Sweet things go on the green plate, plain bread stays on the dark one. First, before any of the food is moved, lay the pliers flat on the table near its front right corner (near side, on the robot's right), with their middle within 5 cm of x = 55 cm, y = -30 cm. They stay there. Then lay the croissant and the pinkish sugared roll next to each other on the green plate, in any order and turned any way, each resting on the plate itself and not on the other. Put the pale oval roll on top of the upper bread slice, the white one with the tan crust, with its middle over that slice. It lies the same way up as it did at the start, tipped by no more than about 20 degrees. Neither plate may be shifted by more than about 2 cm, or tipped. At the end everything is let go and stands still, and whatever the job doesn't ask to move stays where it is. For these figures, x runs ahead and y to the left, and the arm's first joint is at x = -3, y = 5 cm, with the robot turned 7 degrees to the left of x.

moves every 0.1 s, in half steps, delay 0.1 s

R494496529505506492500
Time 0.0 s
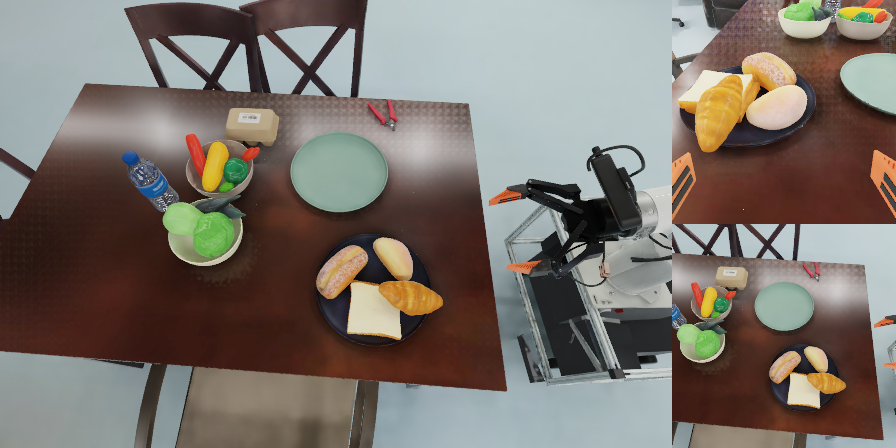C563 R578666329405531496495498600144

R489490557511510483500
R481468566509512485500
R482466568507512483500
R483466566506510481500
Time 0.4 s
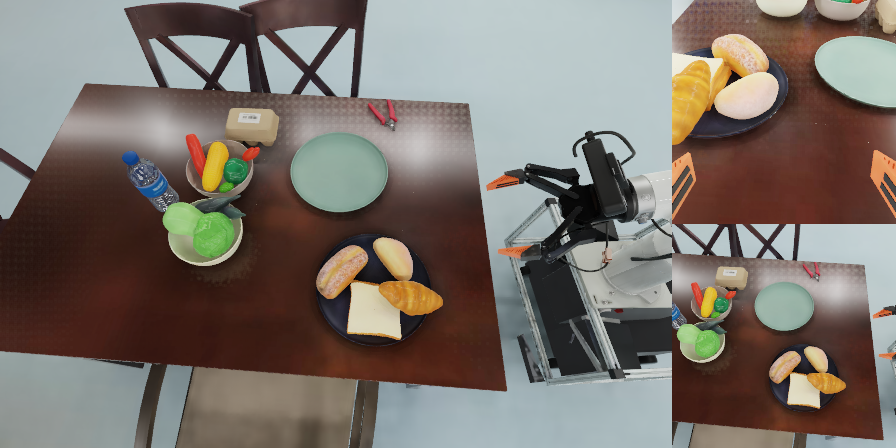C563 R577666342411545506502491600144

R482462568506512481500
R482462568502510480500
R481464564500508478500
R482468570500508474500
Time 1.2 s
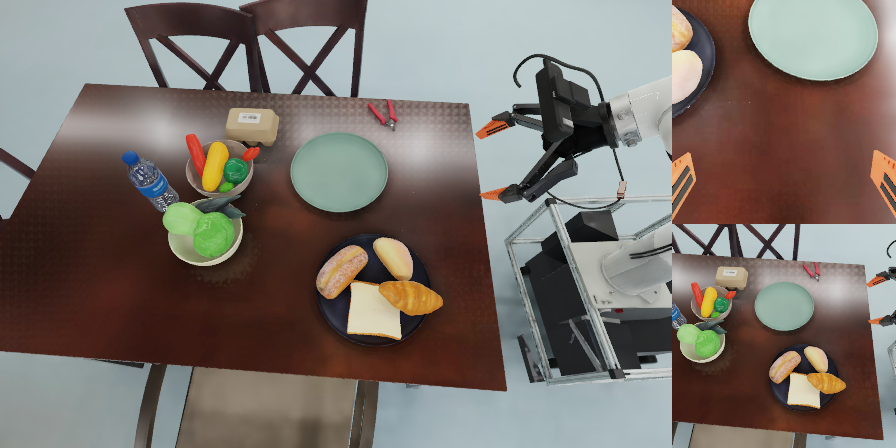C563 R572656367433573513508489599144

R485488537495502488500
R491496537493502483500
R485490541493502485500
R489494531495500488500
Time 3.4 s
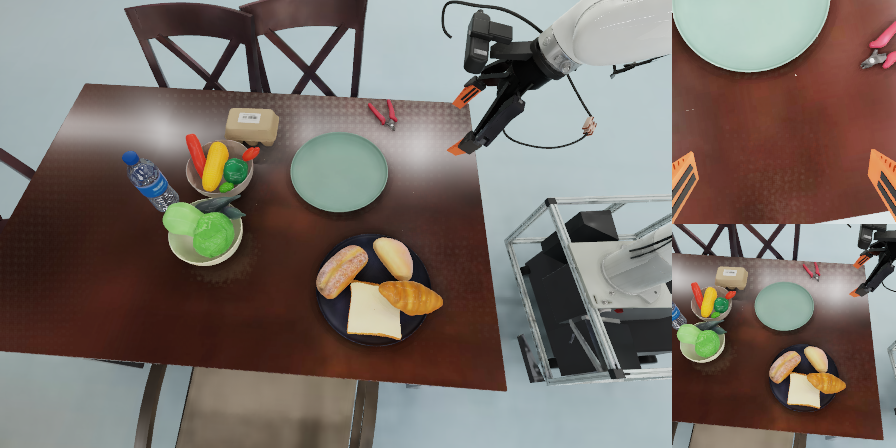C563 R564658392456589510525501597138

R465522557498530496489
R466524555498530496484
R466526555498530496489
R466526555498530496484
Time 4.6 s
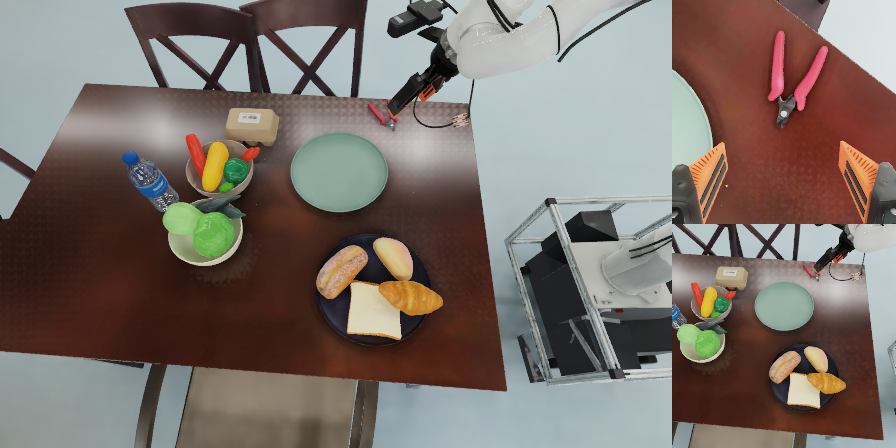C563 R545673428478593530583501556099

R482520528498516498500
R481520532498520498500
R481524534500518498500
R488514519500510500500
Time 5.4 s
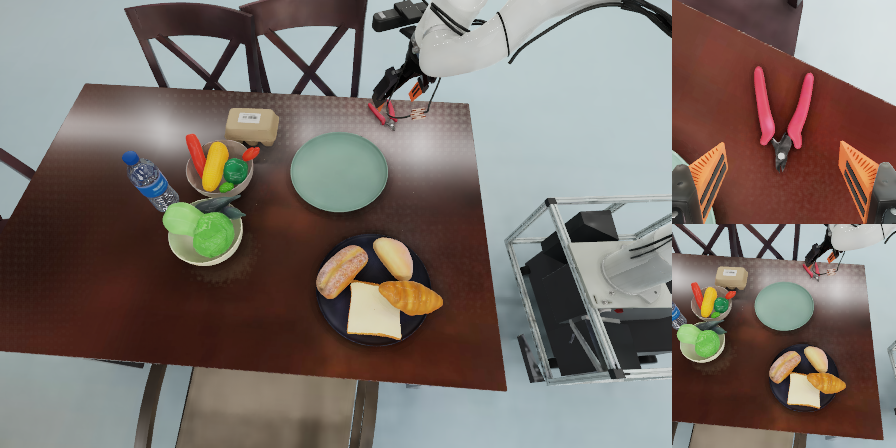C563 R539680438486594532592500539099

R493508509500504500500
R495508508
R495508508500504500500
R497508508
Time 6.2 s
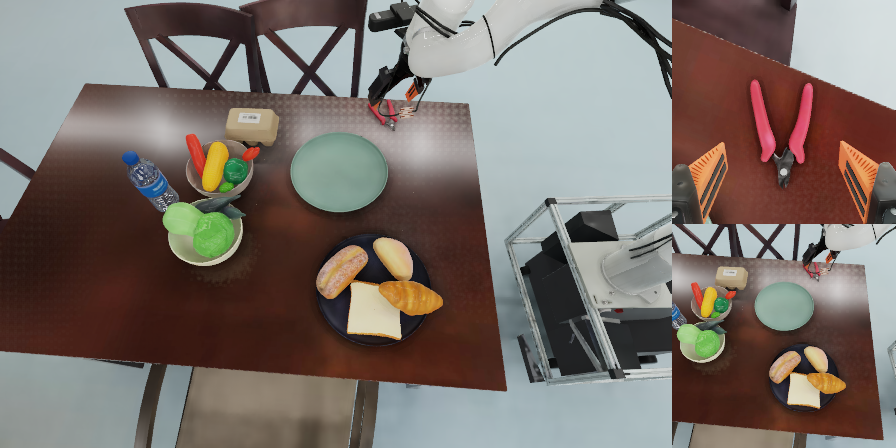C563 R538683441488594532594500534099

hold
hold
R497524506500500500489
R491548515500500500489
R493558517500500498488
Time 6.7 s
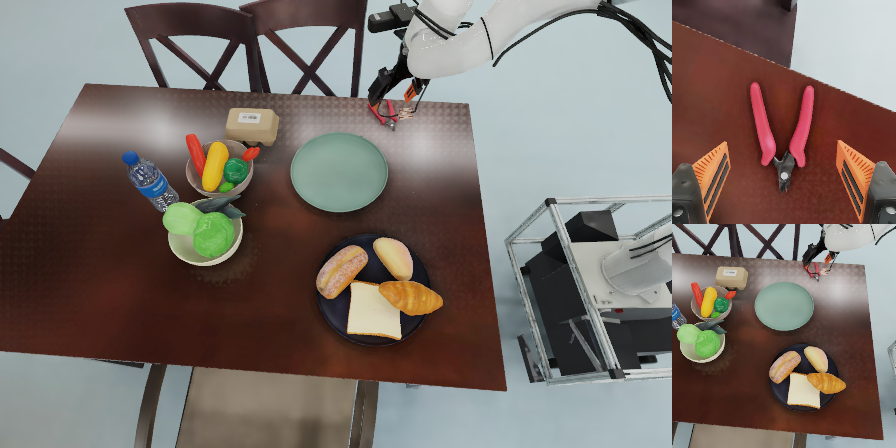C563 R537685442488594532594500534092

R493552517500500500493
R493536513
R497528508
R496516504500500500460
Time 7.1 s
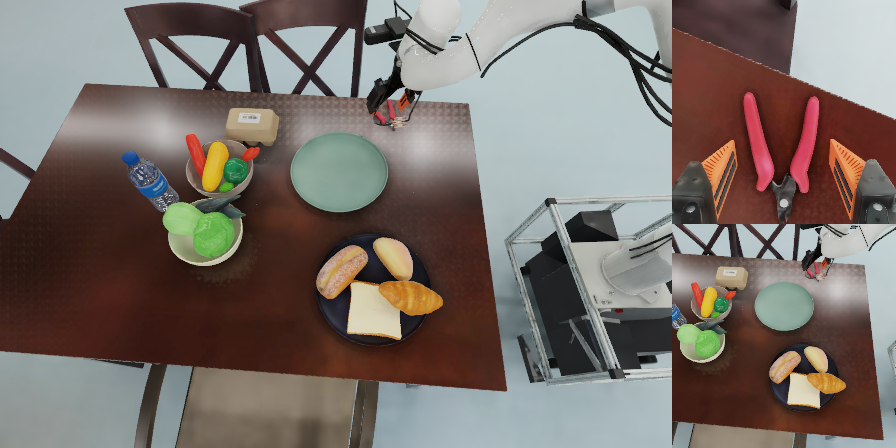C563 R536694445488594532594500534083

R498506502500500500460
R498498500500500500460
R500498500500500500460
R498500500500500500460
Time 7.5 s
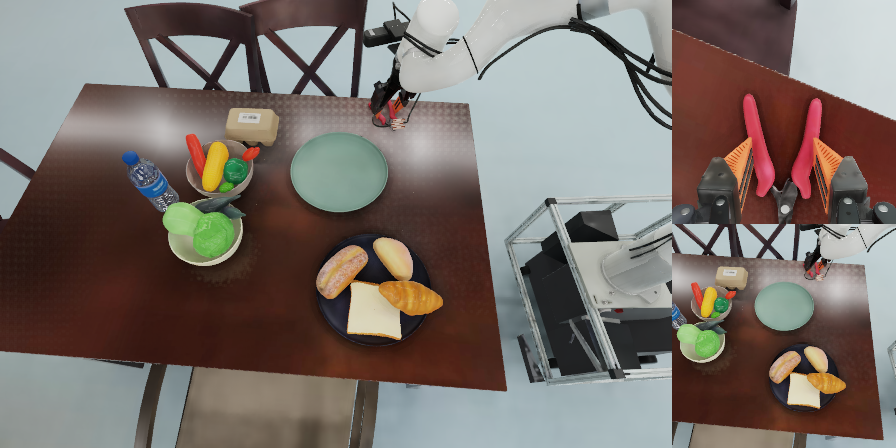C563 R536696446489594532594500533053

R498500500500500500460
R500492500
R502482498
R504460498
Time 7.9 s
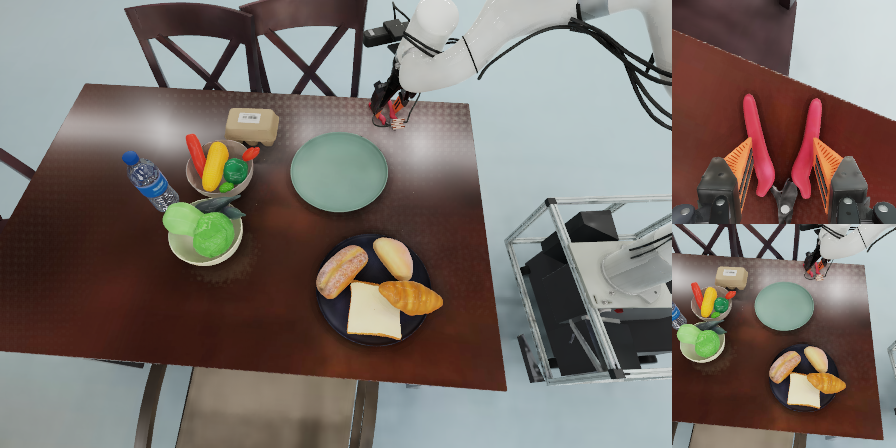C563 R536695446489594532594499534053

R506442496
R515432493
R525432490
R519460492
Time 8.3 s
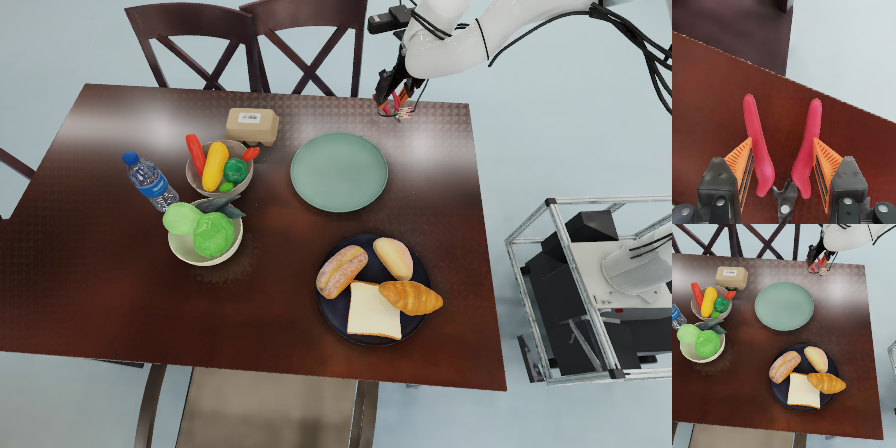C563 R539685445489594532594499534053

R508486497
hold
hold
hold
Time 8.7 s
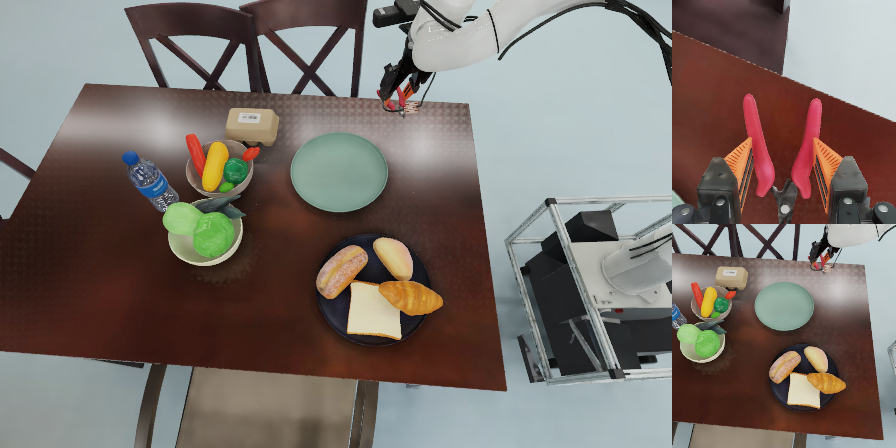C563 R541681444489594532594500533053

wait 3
R521502490500490500490
R545504480500480500490
R558508477500472500490
R558514477500466500490
R558520477500464500490
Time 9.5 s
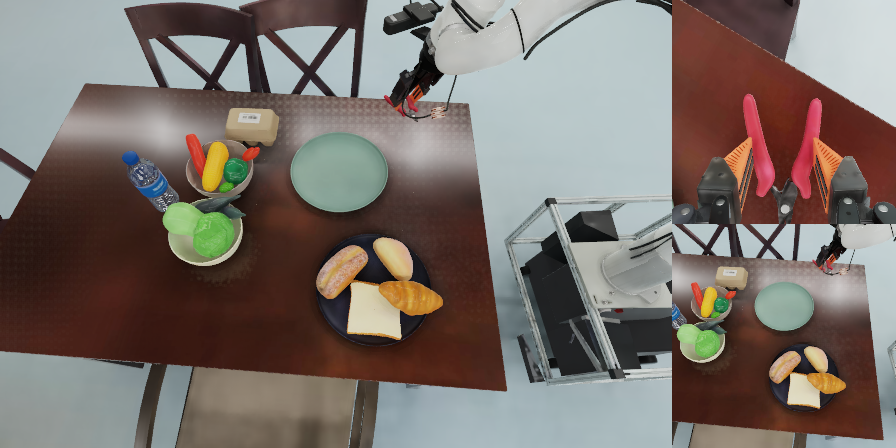C563 R549683440483594530587500550053

R558522477500464500490
R554524479498468498490
R545522482500474498490
R533518487500480500490
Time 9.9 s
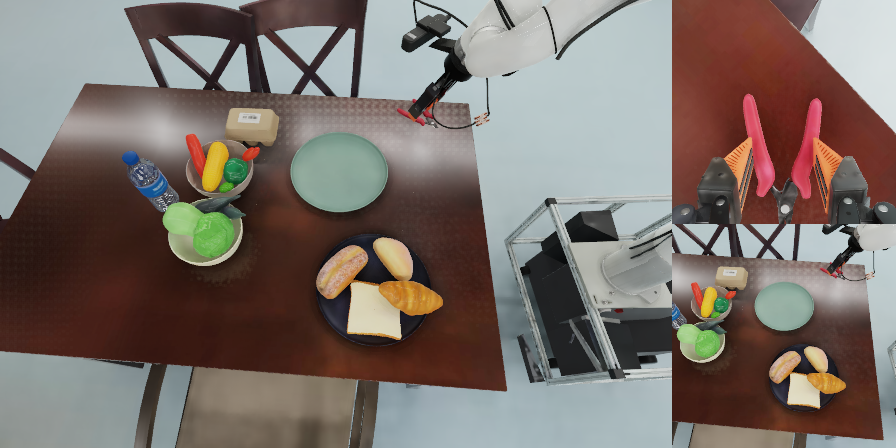C563 R559688436476594524571500571053

R523520490500490500490
R514520497
R510518495500498500490
R506514498
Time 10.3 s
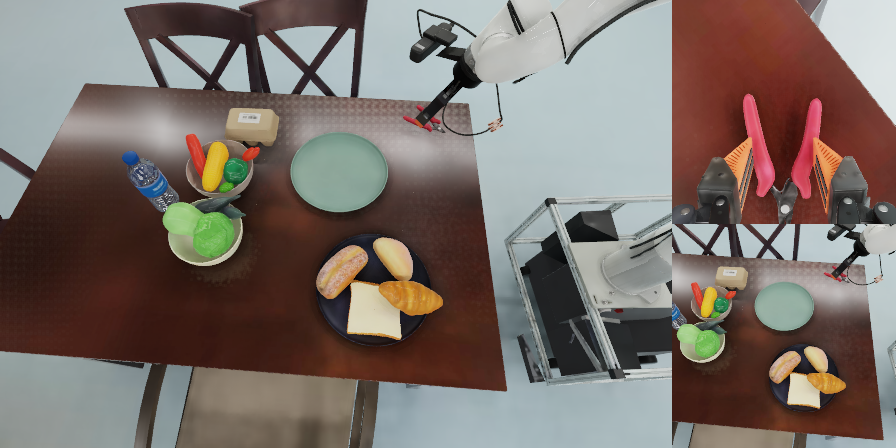C563 R563691434475594523566500575053

R506510500
R506510498
R504510498500498500490
R504510498
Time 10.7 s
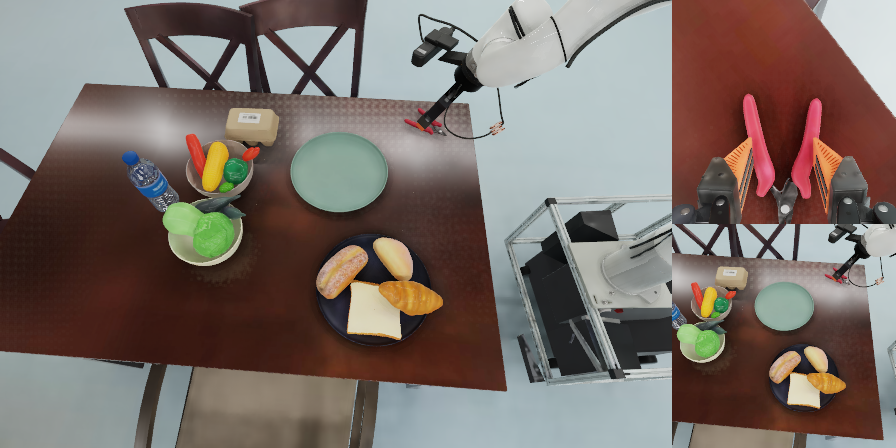C563 R565694434475594522565500576053

R504508500
R502506500500500500530
R498502500500500500530
R498500500500500500524
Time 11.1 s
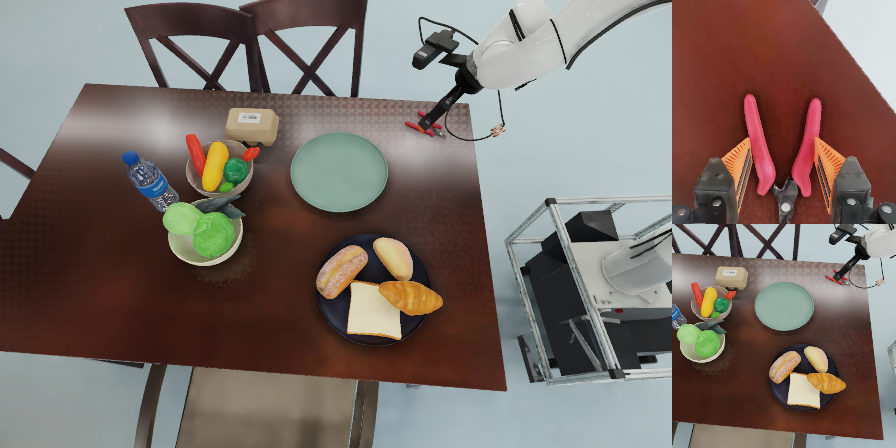C563 R565695433474594522565500576066

R498500500500500500507
hold
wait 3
R498492476
R496484452
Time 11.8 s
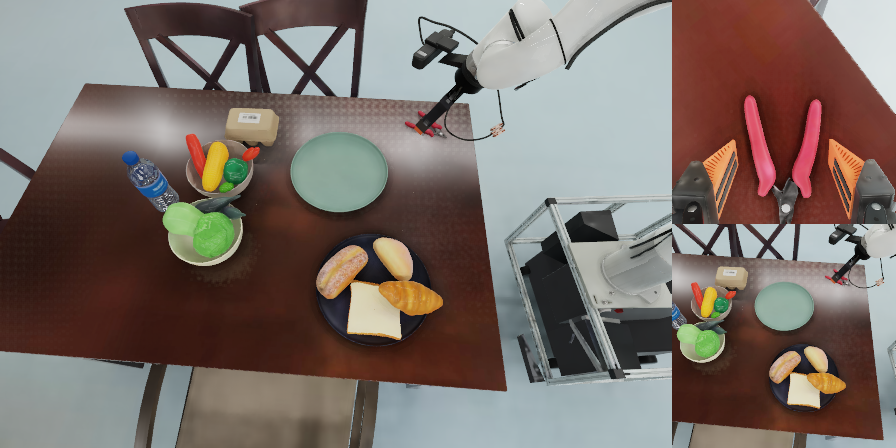C563 R565695433474594522565500576081

R493480436500496500500
R492482432500492502500
R494484430500492502500
R494484430502492502500
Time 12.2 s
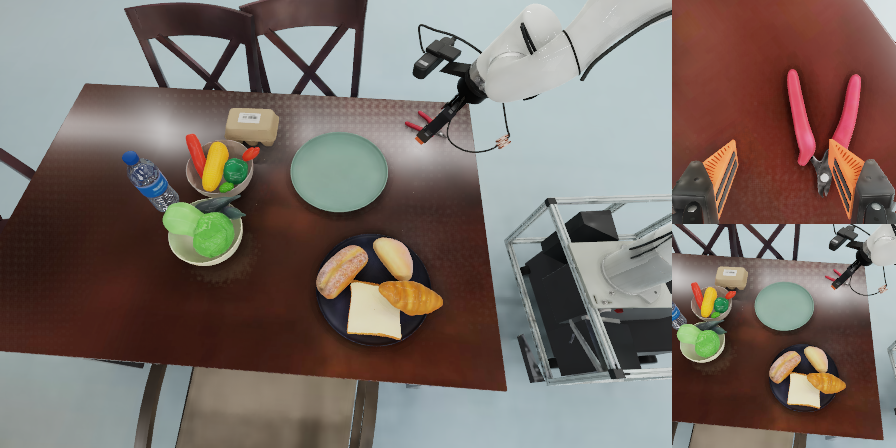C563 R563691418473594521563501578081

R492484430502490502505
R492484430500490500505
R492484432500490500505
R494486430500492502500
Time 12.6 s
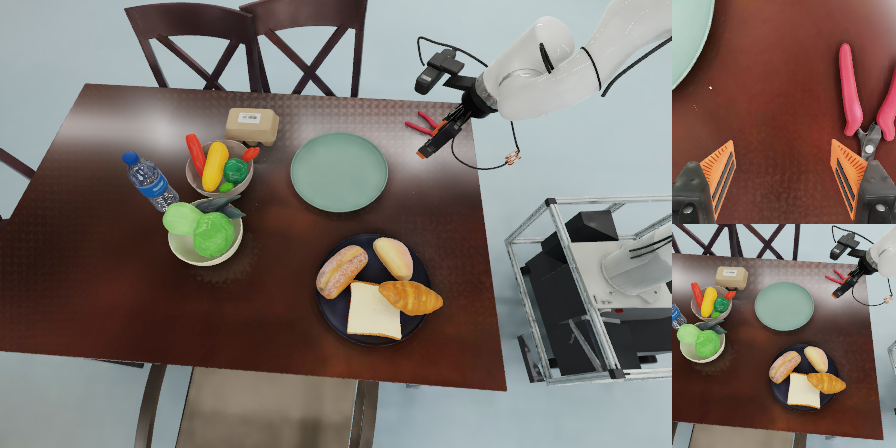C563 R562689406471594520558500582086

R494486430500492502505
R492486430502490502500
R492486432502490502500
R494488430500490502500
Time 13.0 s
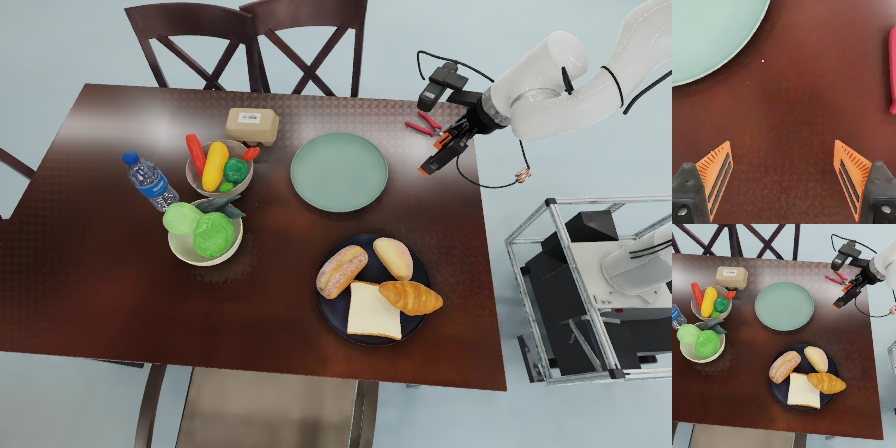C563 R560687392469593519553500585091

R492486430500490502505
R492486430500490500505
R492486432500490500505
R492488432502492502500
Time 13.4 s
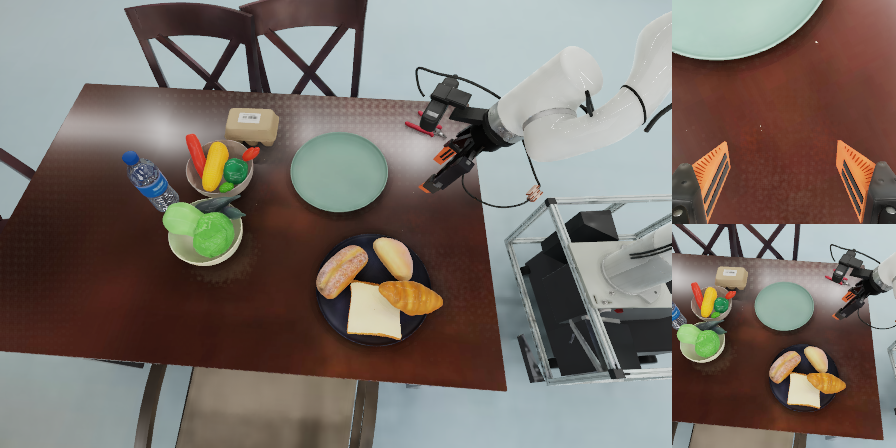C563 R558684378468593516547501588095

R494488430502492502500
R494490428500490500500
R494488432500490500506
R492488432500490502506
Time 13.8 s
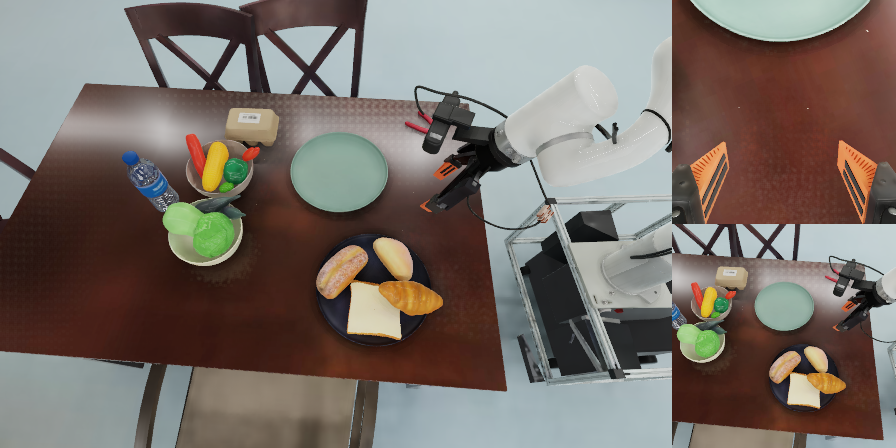C563 R557682363466593515541500591098

R492488432500490502500
R494488430500492502500
R494488430502492500500
R494488432502490500500
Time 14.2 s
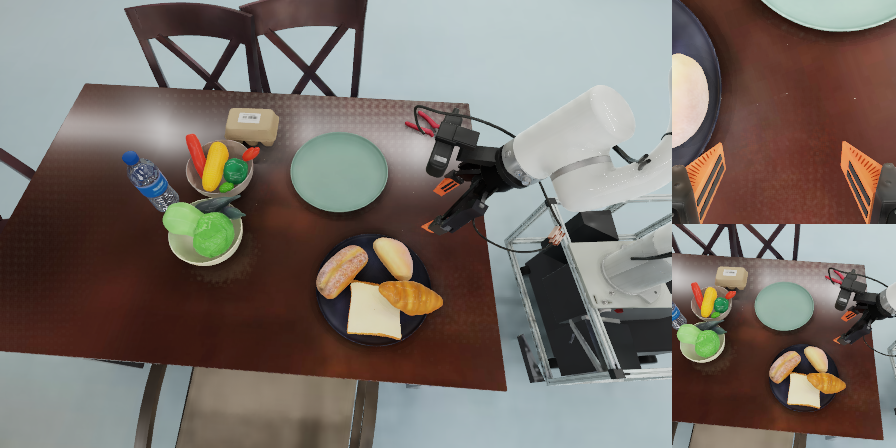C563 R555680349464592513536501593102

R490488433500490502500
R492490432500490502500
R492488430502490502500
R490488431502490502500
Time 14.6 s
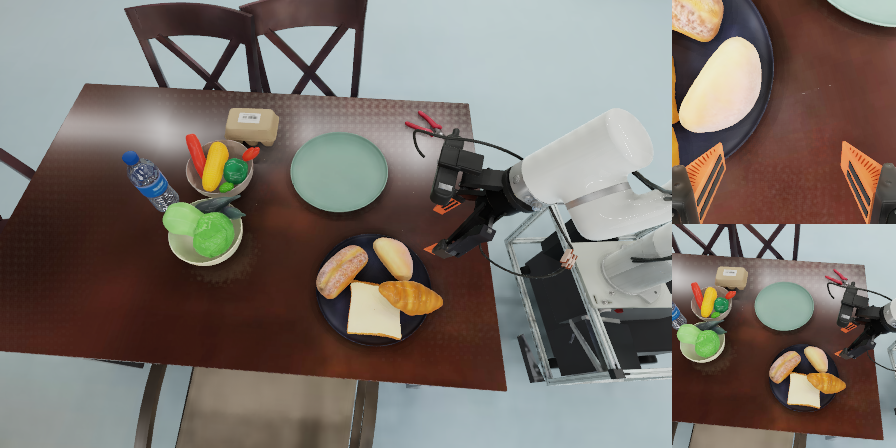C563 R553678335463592511530501596102

R490490431500490500500
R492492432500492500500
R490492431500492502500
R492492430502490500500
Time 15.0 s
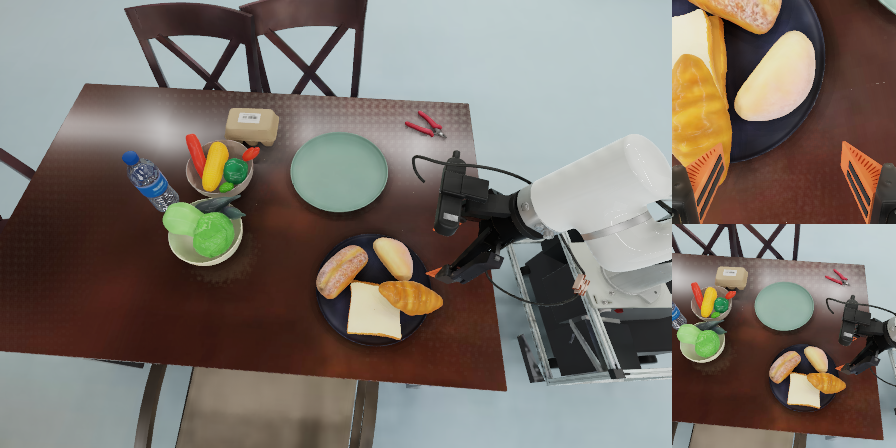C563 R551676319461592509523501597102

R495496460502494500500
R493496466500494502500
R495496458500494500500
R494496456500494500500
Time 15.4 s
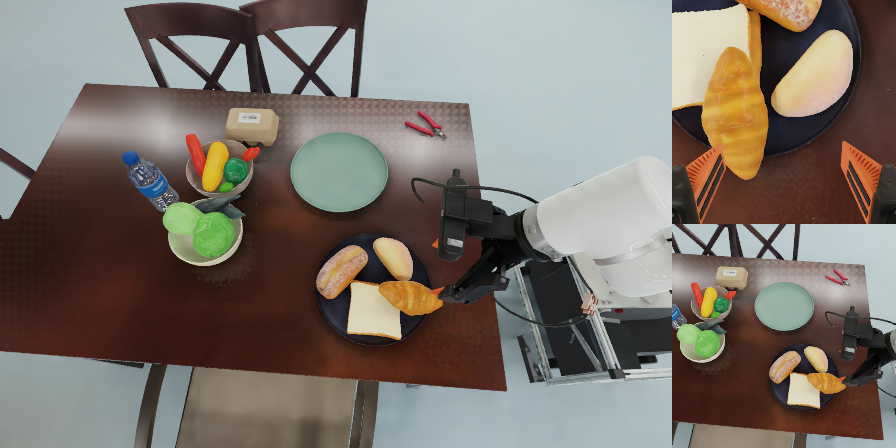C563 R550675311461592508519500598102

R496498474
R496500480
R496500478
R498502480500496500500
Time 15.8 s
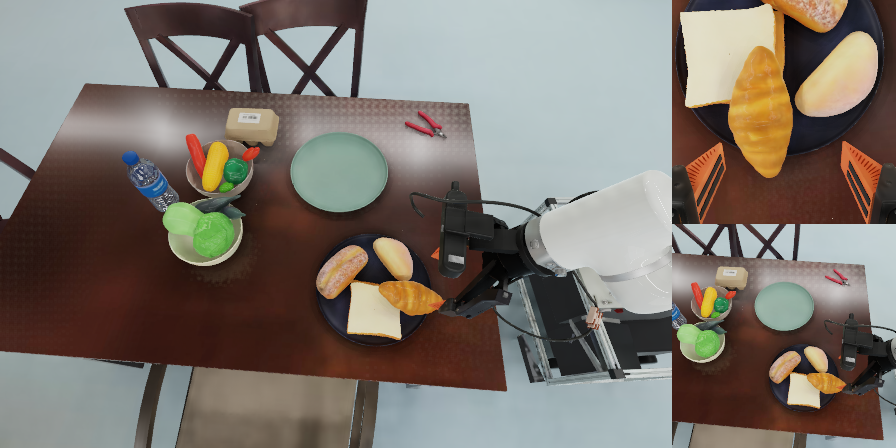C563 R549674305460592507517500598102

R499502484
R497500486
R497500486
R497500488
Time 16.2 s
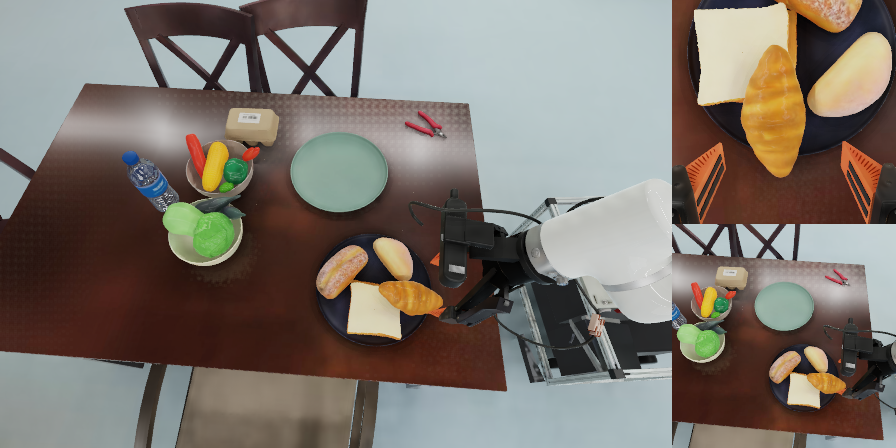C563 R549674302460591506516501599102

R499500488
R499500488
R500500494
hold
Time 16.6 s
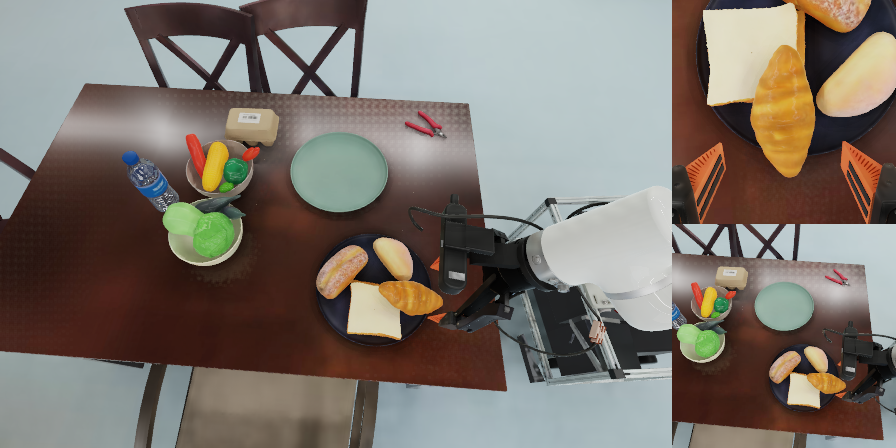C563 R548674300460592506516501599102

hold
hold
R494518500502498500485
R488534501502498500485
R484548501500498500491
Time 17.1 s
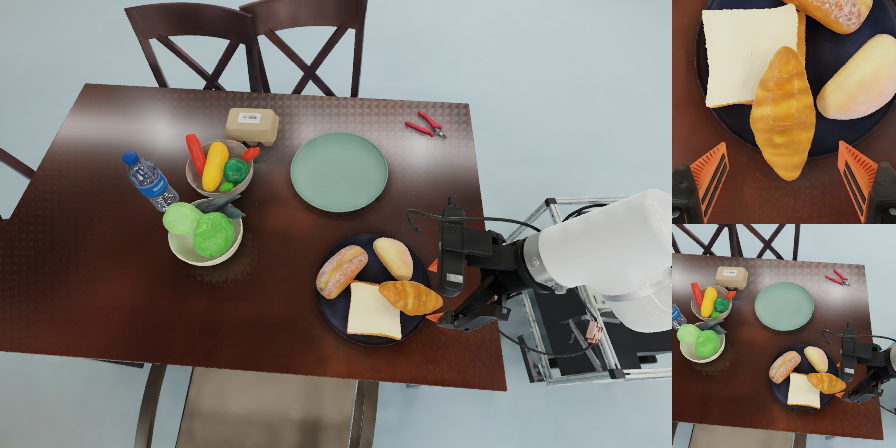C563 R547676300460591506515500599093

R480554504
R484548505
R488538505
R488526503
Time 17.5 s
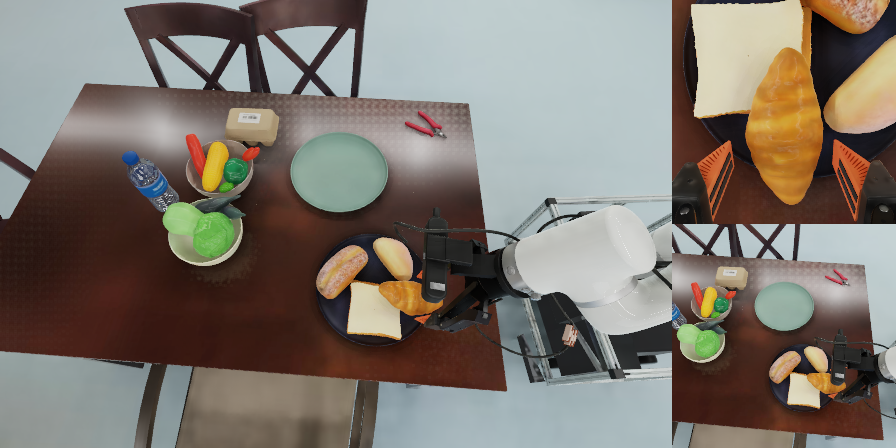C563 R544686300460591506514500599088

R490520503
R494510500500500500460
R496504500500500500460
R498500500500500500460
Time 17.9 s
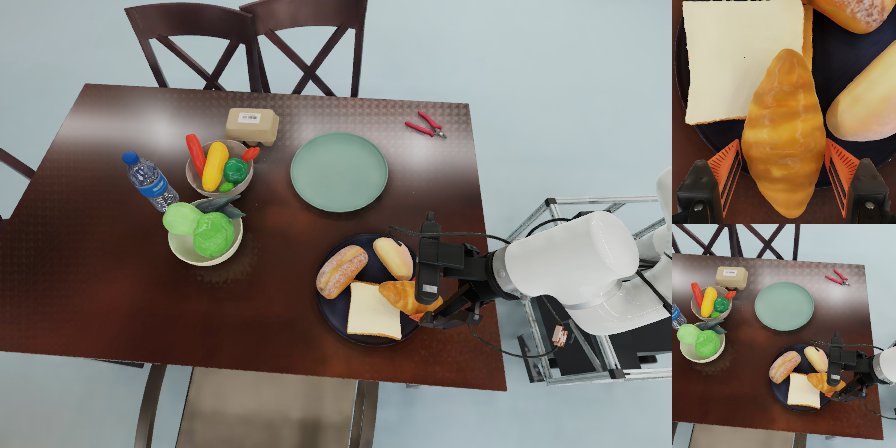C563 R543689300460592506514500599069

R498500502500500500460
R498500500500500500460
R500500500498500500460
R500492502
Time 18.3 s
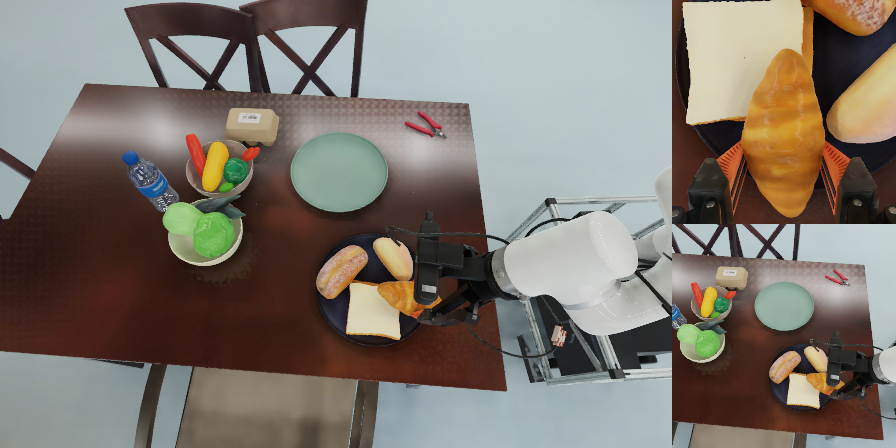C563 R542689300460592506514500599063

R500484502
R497462506
R493442509
R486432519
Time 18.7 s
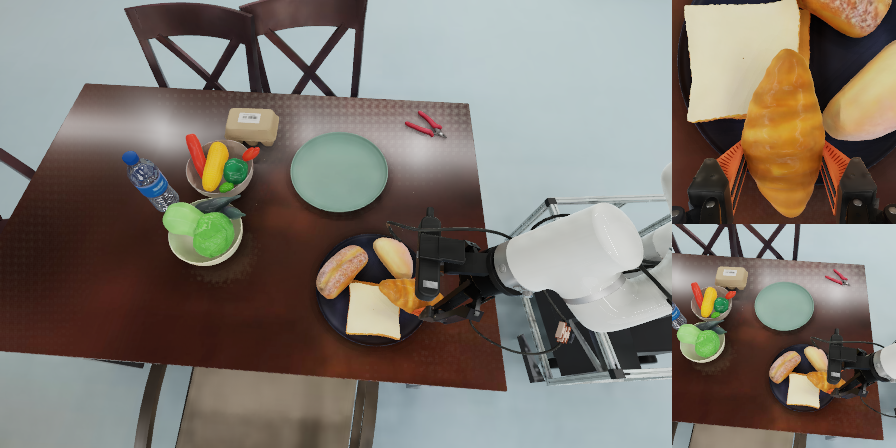C563 R542683302461592506514500599063

R484432527
R490458519
R494484504
hold
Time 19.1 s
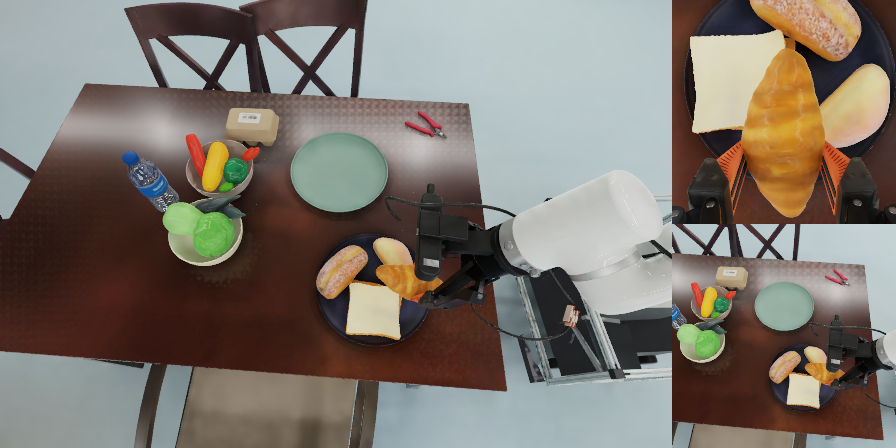C563 R540675305460591505514500599063

hold
R490492523
R478484546502498496490
R471486559501496494490
R469494559500496494490
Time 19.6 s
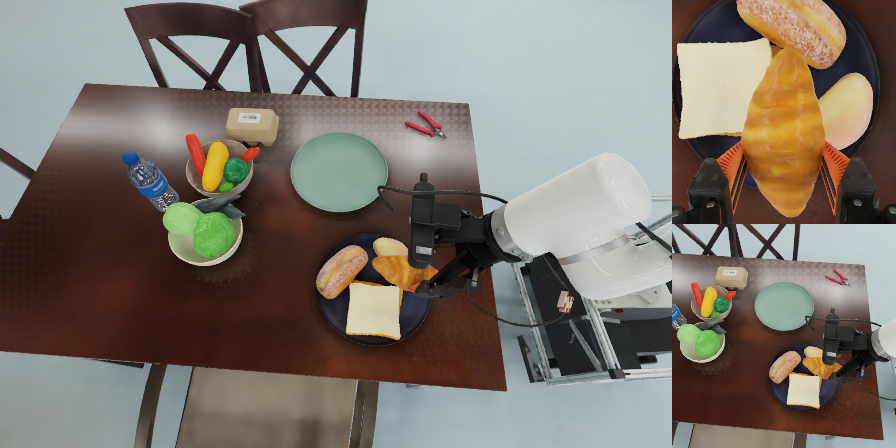C563 R538673311462592505512499599063

R471500563500496494490
R469502561500496494490
R469504561500496494490
R471506561500494494490
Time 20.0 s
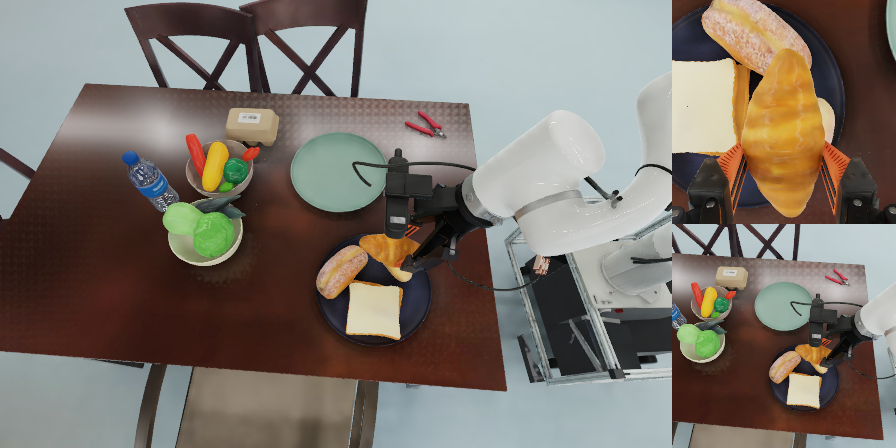C563 R532673324466594504508499600063

R471506561501494492490
R469508561501496492490
R467510559500496494490
R471510561500496494490
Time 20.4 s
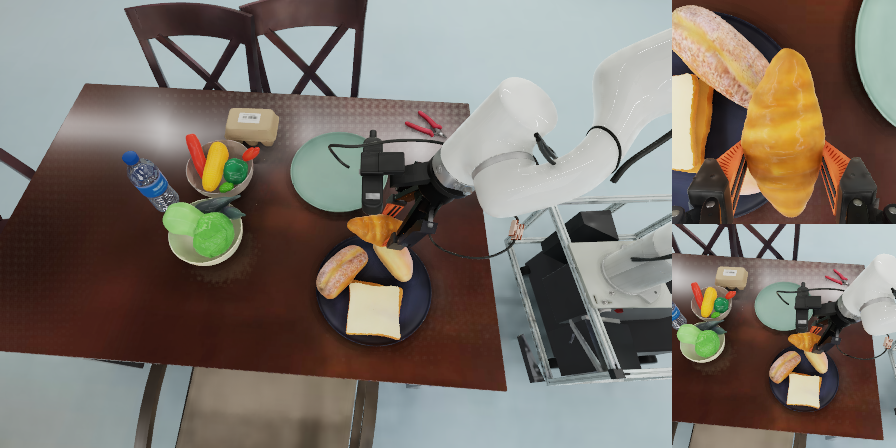C563 R526674336471596503503498600063

R471510561500496494490
R469512559500494494490
R471514559500494494490
R471516561500496494490
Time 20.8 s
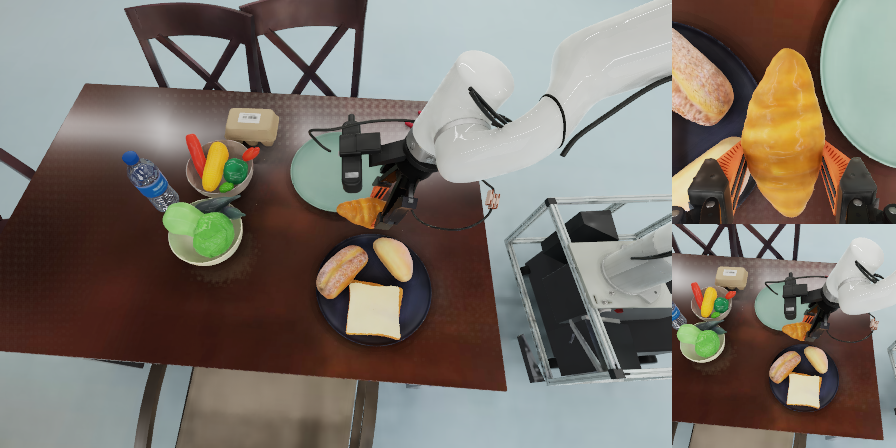C563 R521676348476597502499498600063

R469516561499496492490
R469518559501494492490
R469518557501494494490
R471520557500496494490
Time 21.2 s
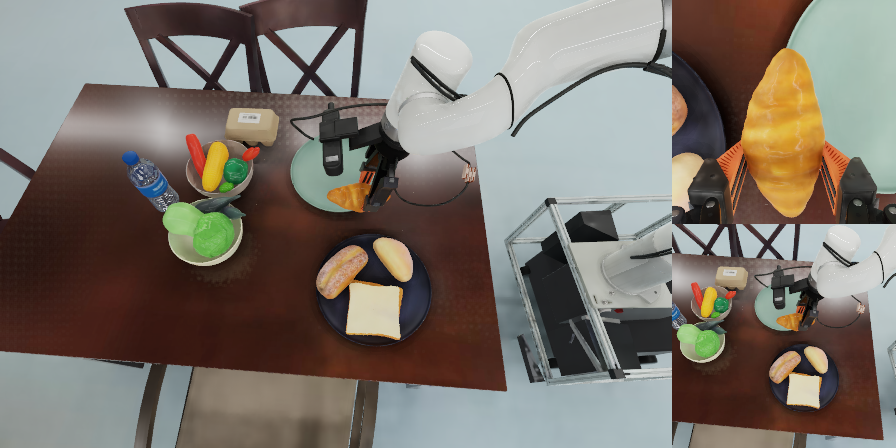C563 R515680362482598501494497600063

R471522559500496494490
R471526557500494494490
R481516534
R482518528500498498490
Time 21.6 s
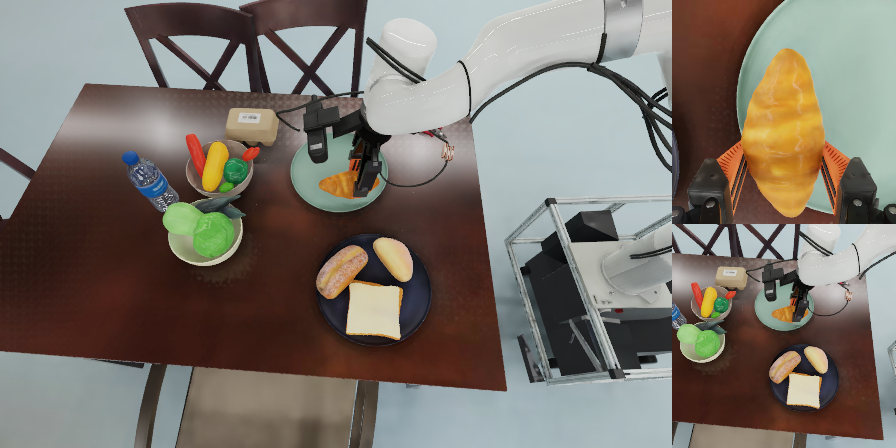C563 R511684372486599501490498600063

R482518530500496496490
R485522531
R488514519500498498490
R493514509
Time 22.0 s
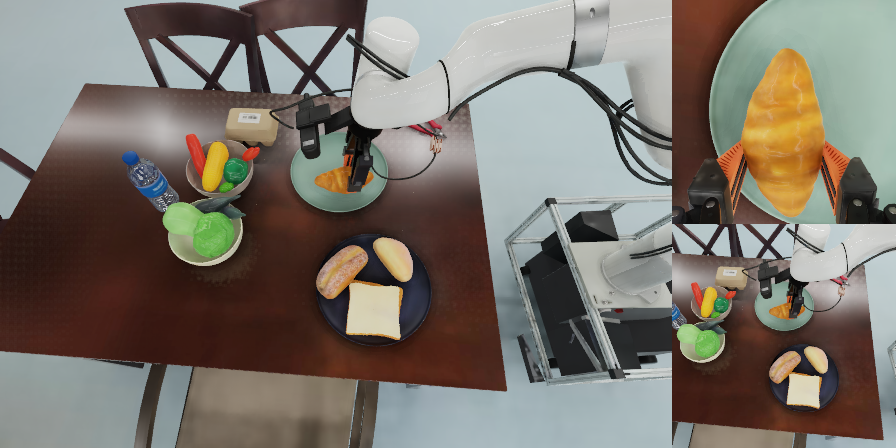C563 R508687377488599501488498599063

R495520506
R497520506
R497516506
R496514504
